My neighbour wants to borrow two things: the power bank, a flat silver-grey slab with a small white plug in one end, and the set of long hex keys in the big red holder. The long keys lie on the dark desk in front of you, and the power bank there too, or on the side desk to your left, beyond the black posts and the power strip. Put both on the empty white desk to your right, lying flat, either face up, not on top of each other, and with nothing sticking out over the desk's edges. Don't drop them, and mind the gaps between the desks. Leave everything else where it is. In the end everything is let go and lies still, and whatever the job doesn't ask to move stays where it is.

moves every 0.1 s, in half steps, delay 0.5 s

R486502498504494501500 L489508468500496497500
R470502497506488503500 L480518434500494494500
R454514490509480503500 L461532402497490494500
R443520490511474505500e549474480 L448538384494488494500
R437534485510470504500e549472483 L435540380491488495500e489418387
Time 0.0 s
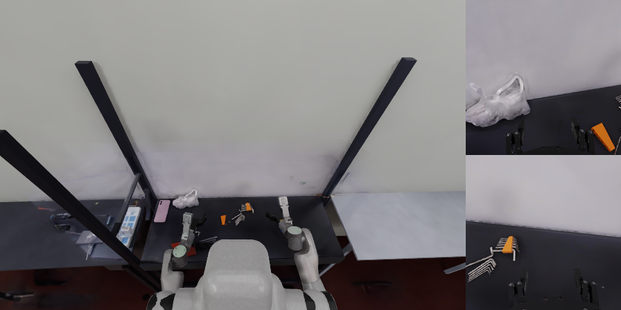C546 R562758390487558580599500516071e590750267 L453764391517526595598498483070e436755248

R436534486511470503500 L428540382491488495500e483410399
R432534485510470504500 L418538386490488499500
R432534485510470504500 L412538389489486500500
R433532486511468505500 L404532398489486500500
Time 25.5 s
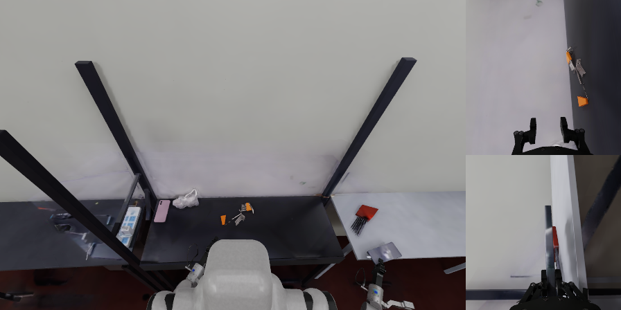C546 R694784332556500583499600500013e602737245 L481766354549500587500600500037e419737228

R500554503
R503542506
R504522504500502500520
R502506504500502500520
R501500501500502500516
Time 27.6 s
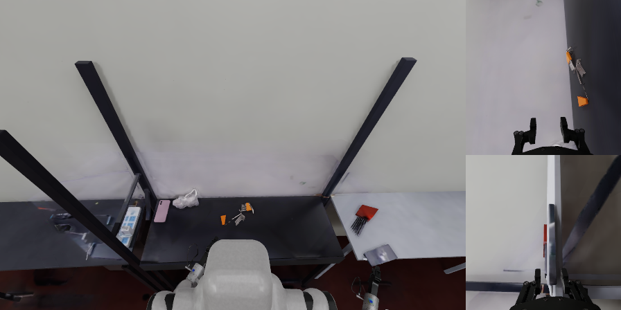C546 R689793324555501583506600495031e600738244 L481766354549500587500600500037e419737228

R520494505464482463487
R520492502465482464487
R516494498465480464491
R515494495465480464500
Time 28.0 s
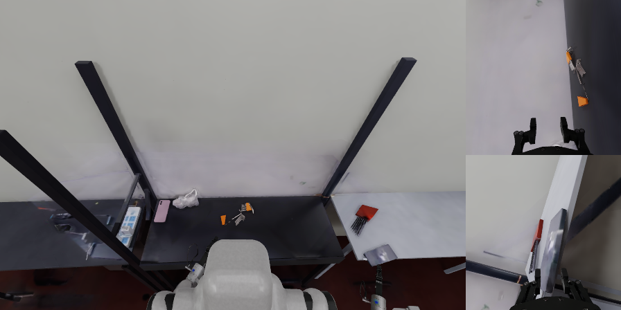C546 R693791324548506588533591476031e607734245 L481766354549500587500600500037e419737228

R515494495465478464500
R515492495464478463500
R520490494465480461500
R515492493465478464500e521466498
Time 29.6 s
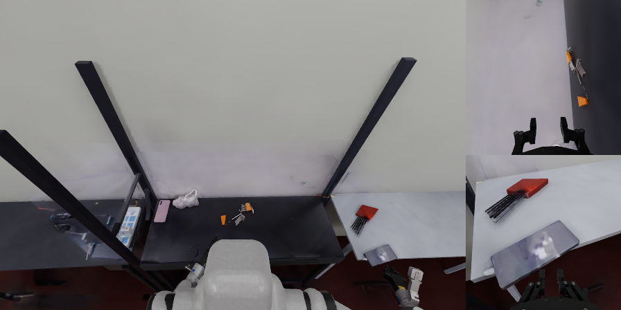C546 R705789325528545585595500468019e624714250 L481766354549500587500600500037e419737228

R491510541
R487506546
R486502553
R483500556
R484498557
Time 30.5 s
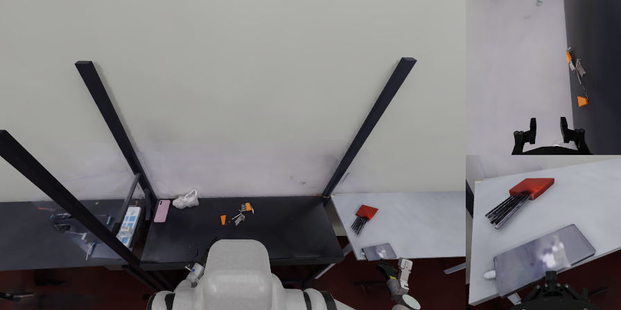C546 R703793336528546584595500468000e624717255 L481766354549500587500600500037e419737228

hold
hold
R502484486
R506468473
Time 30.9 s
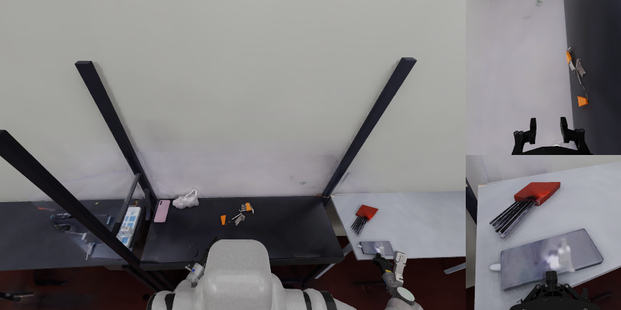C546 R701792342528545585595500469000e624717257 L481766354549500587500600500037e419737228

R509446464499500499540
R508434463496500499540
R505442469496498499540
R503458470496498499540
R502482480497498500530
R501496490497500500518
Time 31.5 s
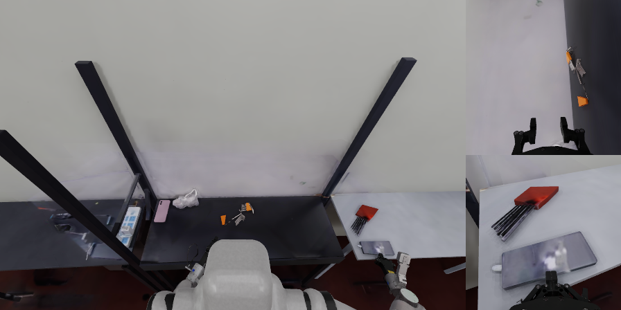C546 R702787340528544585595501468004e625713253 L481766354549500587500600500037e419737228

R500500497497500500506
hold
hold
hold
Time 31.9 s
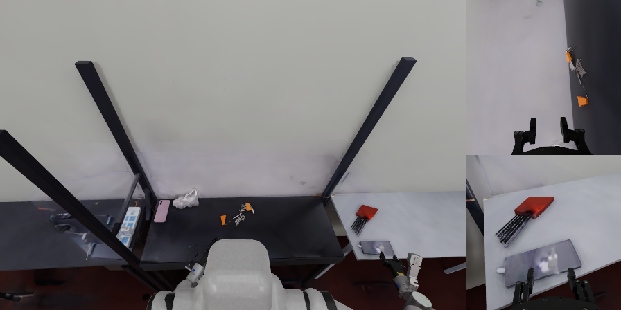C546 R703776335528545585595500469058e627703246 L481766354549500587500600500037e419737228

hold
hold
hold
hold
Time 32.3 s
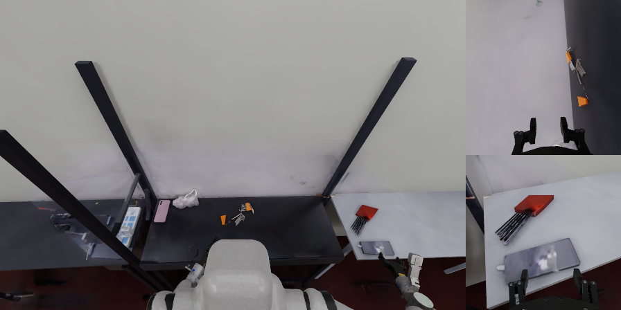C546 R703776334528546584595500469070e627702246 L481766354549500587500600500037e419737228

hold
hold
hold
hold
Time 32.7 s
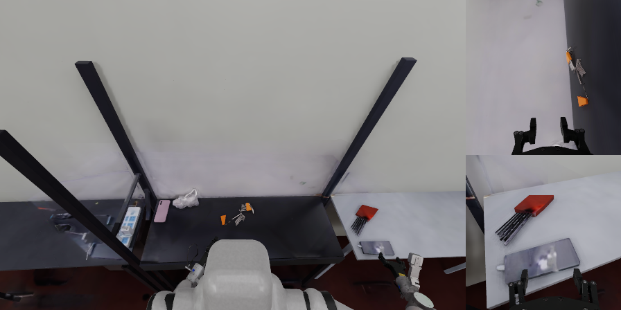C546 R703776334528546584595500469070e627702246 L481766354549500587500600500037e419737228

hold
hold
hold
hold
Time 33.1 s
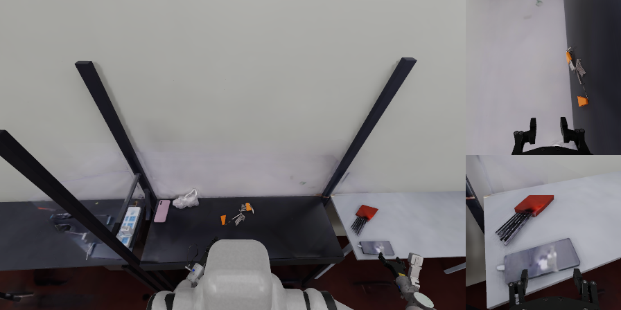C546 R703776334528546584595500469070e627702246 L481766354549500587500600500037e419737228

done
